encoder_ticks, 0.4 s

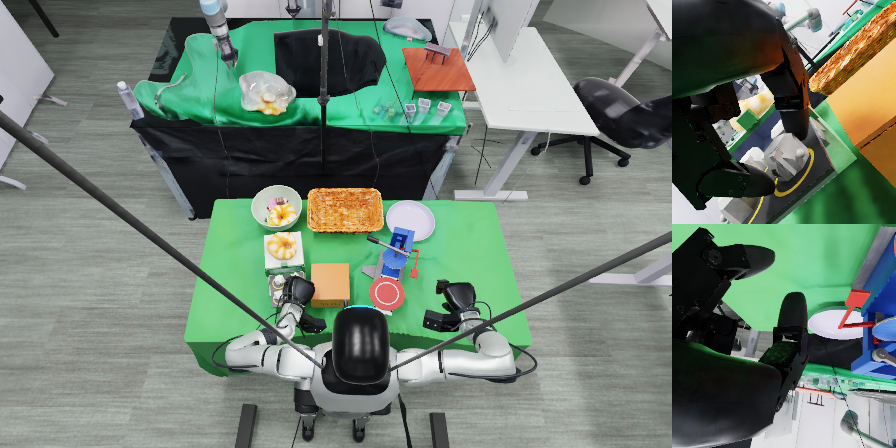R joints -8 -113 54 -17 11 -5 -46, 240 -281 193, 25 8 -96, 91 32 27, 28, tips -3 69 125, 2 105 125, -40 49 63. L joints -14 60 -58 -23 74 42 -7, 271 184 112, 31 39 -87, -78 63 0, 37, tips -14 -63 124, -14 -110 123, -51 -47 58. Camera -164 47 1265, 53 1 -85, 3 -100 1
1957,763,2667,1852,2176,1986,1529,28,-3,69,125,2,105,125,-40,49,63,1889,2731,1392,1789,2885,2527,1964,37,-14,-63,124,-14,-110,123,-51,-47,58

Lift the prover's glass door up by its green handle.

1957,763,2667,1852,2176,1986,1529,32,-3,70,125,2,104,125,-40,49,63,1890,2733,1394,1786,2893,2534,1964,47,-14,-62,124,-14,-112,123,-51,-47,58
